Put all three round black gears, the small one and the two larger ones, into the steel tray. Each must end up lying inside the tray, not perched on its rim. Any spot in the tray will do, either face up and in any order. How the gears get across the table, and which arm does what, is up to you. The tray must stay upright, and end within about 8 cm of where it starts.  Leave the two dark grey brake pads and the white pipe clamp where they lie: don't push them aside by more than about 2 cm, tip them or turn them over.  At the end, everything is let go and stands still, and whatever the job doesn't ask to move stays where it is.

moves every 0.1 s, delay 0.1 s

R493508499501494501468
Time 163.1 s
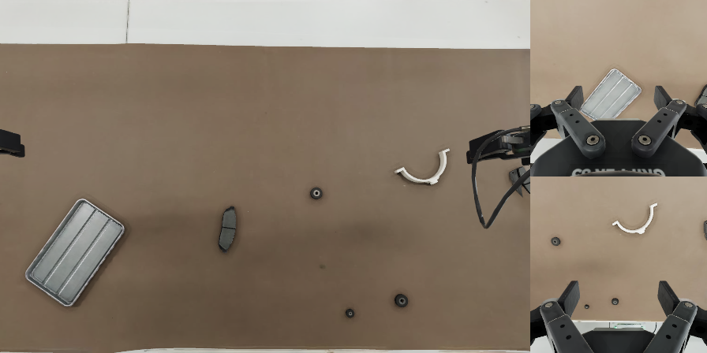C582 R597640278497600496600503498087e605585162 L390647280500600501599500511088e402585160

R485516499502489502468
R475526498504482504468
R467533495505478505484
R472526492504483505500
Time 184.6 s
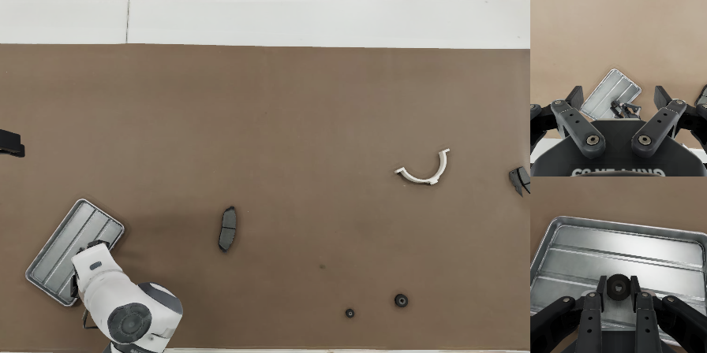C582 R391718232436573525538502592030e533645169 L390647280500600501599500511088e402585160

R502498508
R503498508
R503499508
R503499508
R503499508
R503499508
R503499508
R503499508
R502499507
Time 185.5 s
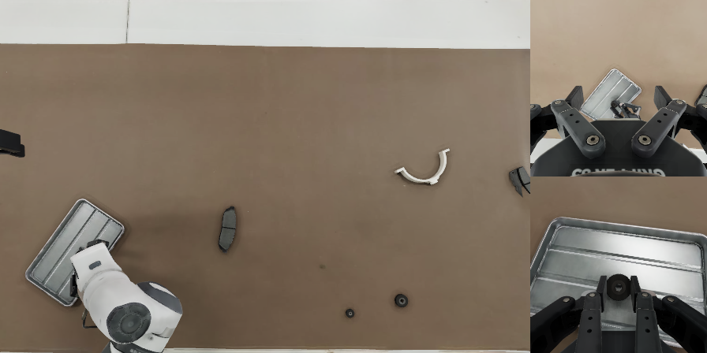C582 R391718233437573525539502592030e533645169 L390647280500600501599500511088e402585160

R501499504
hold
hold
hold
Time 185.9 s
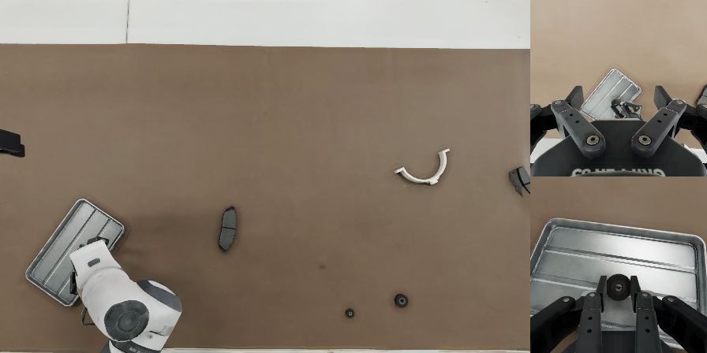C582 R392717234437574526539501592030e533645169 L390647280500600501599500511088e402585160

R500501500500500500526
R500501500500500500526
R503493500500500500526
R505486500500500500520
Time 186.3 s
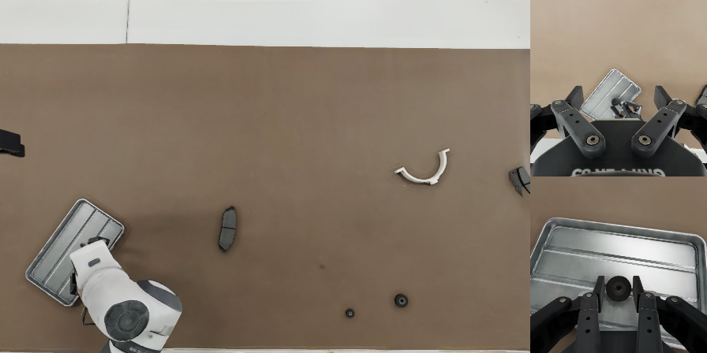C582 R392717234437574526539501592042e533645169 L390647280500600501599500511088e402585160

R514480498500499500507
R522476496500498499500
R537476493500495498500
R549477491500492497500
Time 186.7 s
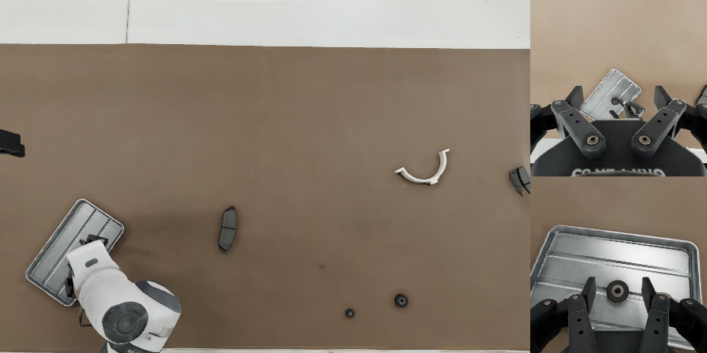C582 R392713235437573526539501592055e534641169 L390647280500600501599500511088e402585160

R552481488500491497500
R557484484499490496500
R559486480500490497500
R560487478500490497500
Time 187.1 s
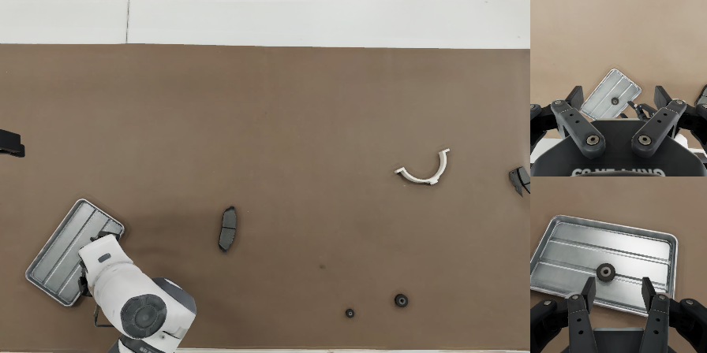C582 R403708236437574522533500594055e541628172 L390647280500600501599500511088e402585160

R562489477500489497500
R564489476501489497500
R563489477501489497500
R563490477501489498500
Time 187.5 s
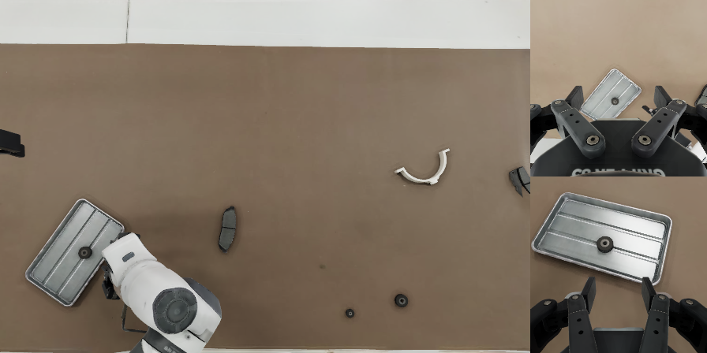C582 R416705234437576516525500597055e551616176 L390647280500600501599500511088e402585160

R563490476501489498500
R562491477501490498500
R562492477502490498500
R562492477502490498500
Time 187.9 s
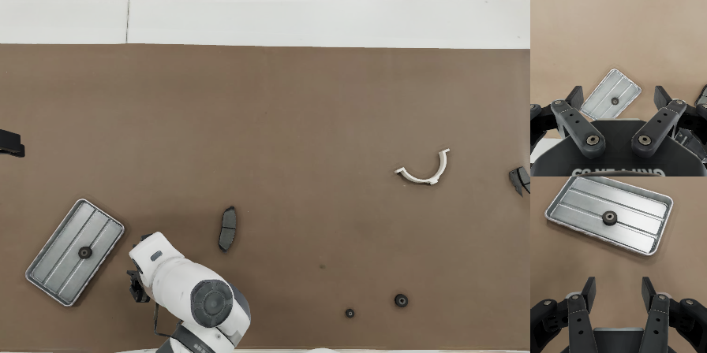C582 R433703231438578509515500599055e564606180 L390647280500600501599500511088e402585160

R561493477503490498500
R562494478503490498500
R563495478503490497500
R562497478503490497500
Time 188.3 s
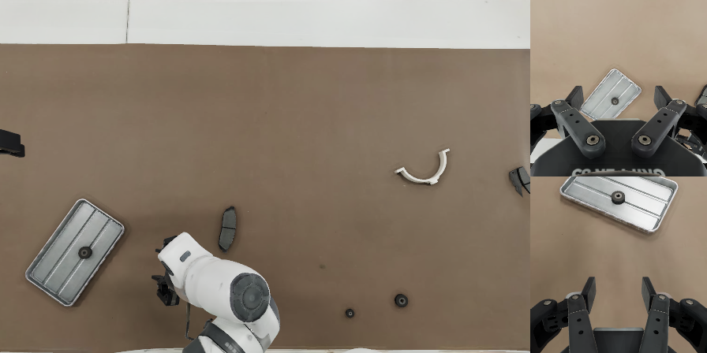C582 R445702229437578505508500600055e574600181 L390647280500600501599500511088e402585160

R563498477503489496500
R563499477503489495500
R562500477503489495500
R563501478504490495500
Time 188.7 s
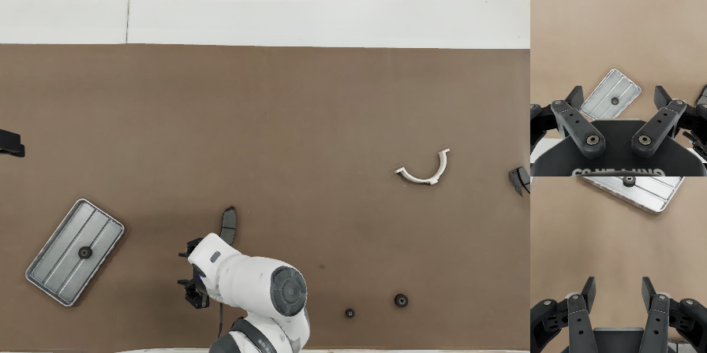C582 R459701227438578499499500600055e586595180 L390647280500600501599500511088e402585160

R563503478504490494500
R563505479504490494500
R564507480505490493500
R565509481505490493500
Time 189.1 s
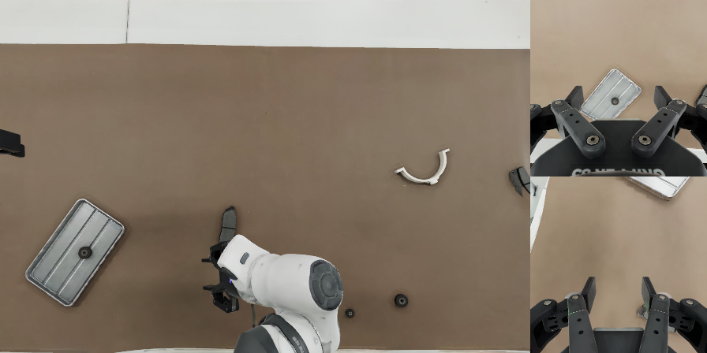C582 R473698224438578493490501599055e594590174 L390647280500600501599500511088e402585160

R564512482505491492500
R566518484506491490500
R568523487509492488500
R565520489510493488500
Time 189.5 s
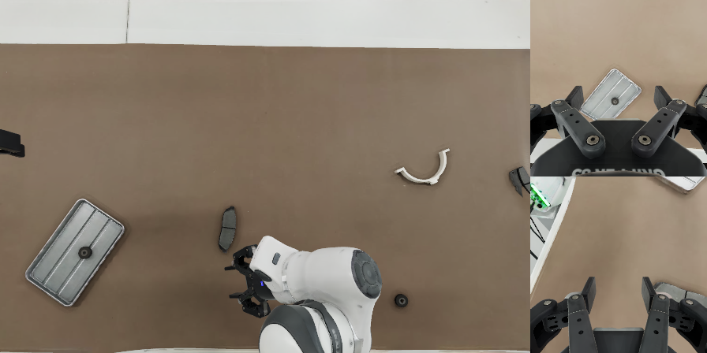C582 R487697220438577484479503598055e593585156 L390647280500600501599500511088e402585160

R562514488510493491500
R560511488508492493500
R558511488506492495500
R559512487505492496500
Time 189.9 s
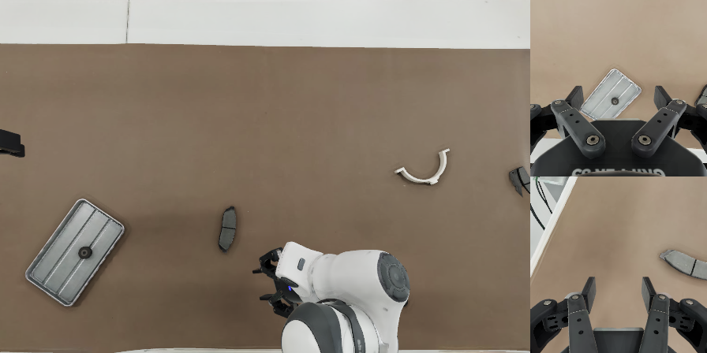C582 R503700219445582483471500596055e585584140 L390647280500600501599500511088e402585160

R559513486505492496500
R559513484505492495500
R560513483505491494500
R561513482505490494500
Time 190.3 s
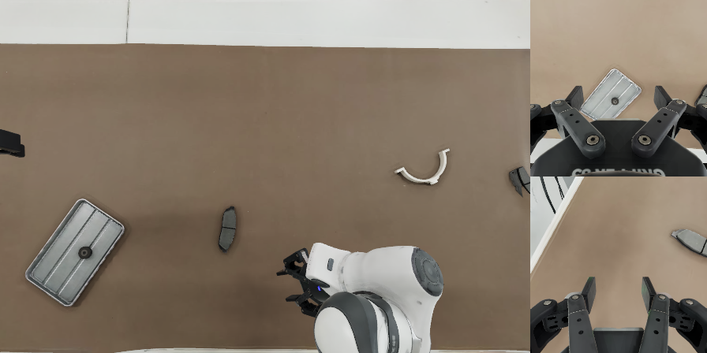C582 R517701217447582480464500593055e585585134 L390647280500600501599500511088e402585160

R559512482505490494500
R559512482505490495500
R559513481504490495500
R558513481504491495500
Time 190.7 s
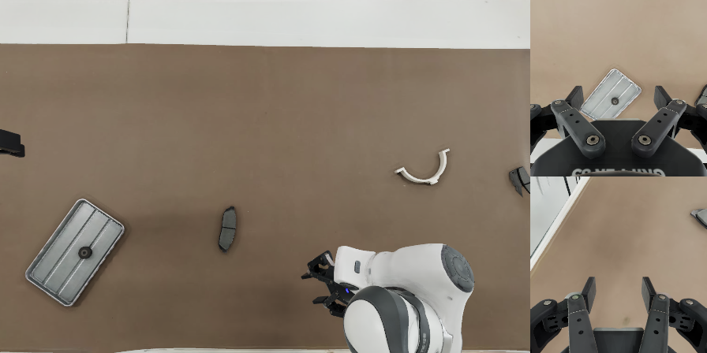C582 R531702216451584477456500590055e585585131 L390647280500600501599500511088e402585160

R558513481504490495500
R558513481504490495500
R557512481504490495500
R557513481504490496500
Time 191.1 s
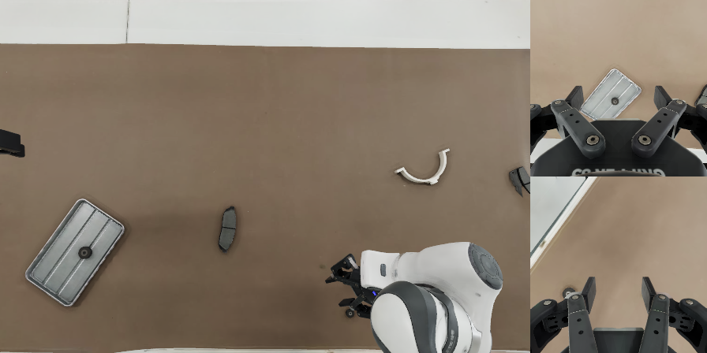C582 R546704214456586473449500586055e587585130 L390647280500600501599500511088e402585160

R558513481503490496500
R557513481503491496500
R557513481503491496500
R556514480503490496500
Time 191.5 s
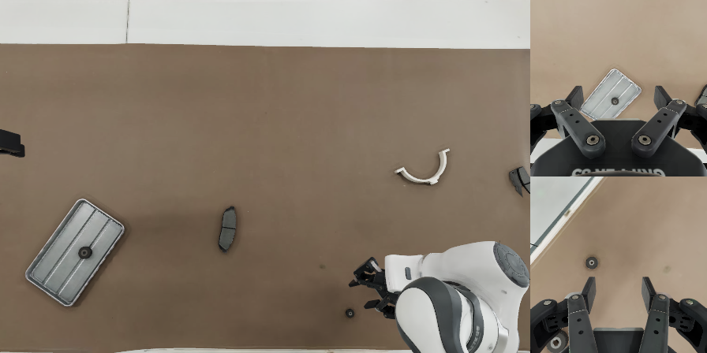C582 R560707212460587471442501581055e588584130 L390647280500600501599500511088e402585160

R554514480503490496500
R551515480503491497500
R545515481502491497500
R539515482502492498500e503500495
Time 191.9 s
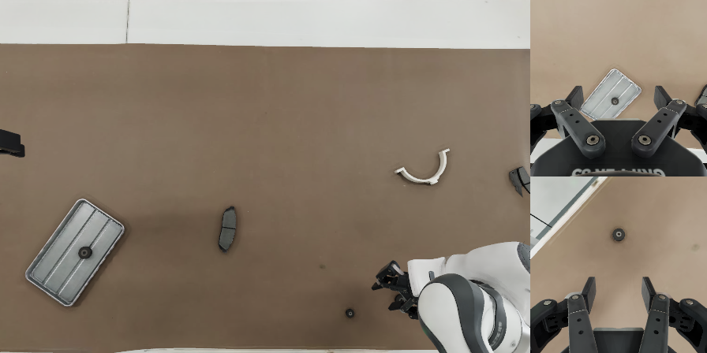C582 R574709210465588469436501576055e589584131 L390647280500600501599500511088e402585160

R532514483502493498500e505499496
R525514485502494499500
R518516487502495499500
R513518488502496499500
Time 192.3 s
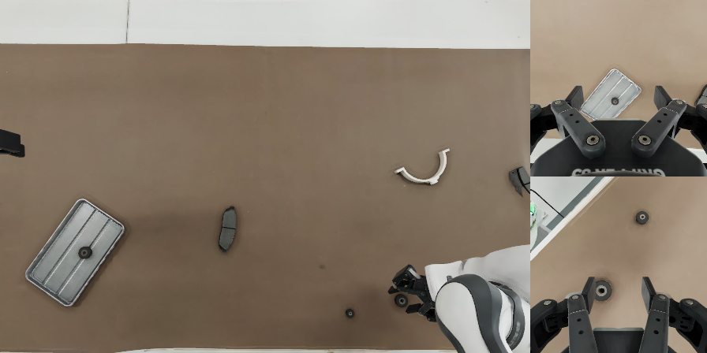C582 R584711208467589468433502574055e590584131 L390647280500600501599500511088e402585160

R511519489502496499500
R510518489502496499500e510498503
R511518490501496499500e512498503
R509517490501497500500
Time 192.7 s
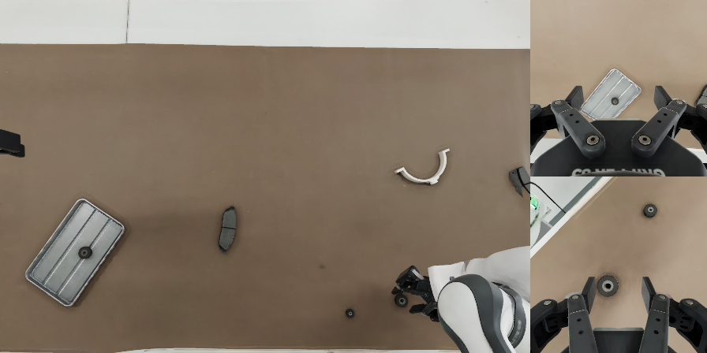C582 R587713207468589468432502573055e592583133 L390647280500600501599500511088e402585160

R507516490501497500500
R505514490502497500500
R503512490502497499500
R502511490502496499500
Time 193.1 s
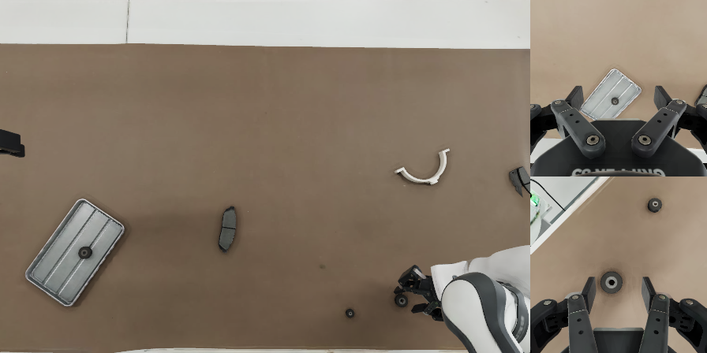C582 R588715207467589467432502574055e594582135 L390647280500600501599500511088e402585160

R502510490502496499500
R502510490502496499500
R502510491502497499500
R502510491502497499500
R502510491502497499500
R502510491502497499500
R502510491502497499500
R502508491502497499500
R501505493
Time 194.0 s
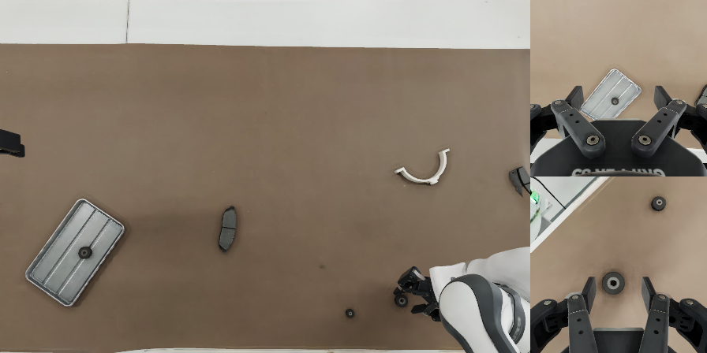C582 R589716206468589467431502573055e595582135 L390647280500600501599500511088e402585160

R501501496
R500499499
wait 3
R500498500
R500498499
R500498499
R500498499
R500498499
